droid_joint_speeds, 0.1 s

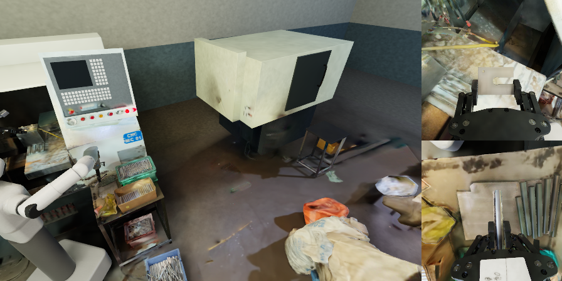R joints 104 23 -129 -66 31 -13 67, 485 -152 130, -10 11 -99, 73 68 0, 13. L joints 0 111 -33 -102 -131 60 16, 462 328 538, 78 -21 -59, -26 -96 -1, 50. Camera -393 -1307 1383, 77 21 -60, 26 -97 0

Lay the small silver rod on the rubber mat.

[-0.23, 0.05, -0.10, 0.03, -0.15, -0.06, -0.28, 1.00, 0.00, 0.00, 0.00, 0.00, 0.00, 0.00, 0.00, 0.90]
